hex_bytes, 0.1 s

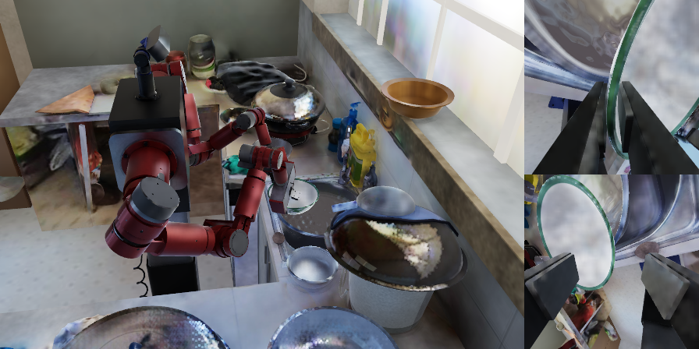R 81 967 1252, 14 89 44, -27 46 -85, 61. L 62 1022 1419, 29 88 -37, 54 -47 -70, 9. Camera 1134, 0 56 83, 100 0 0

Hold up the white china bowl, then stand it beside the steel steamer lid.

80280684C7EE80A801996800800800800800800FFF
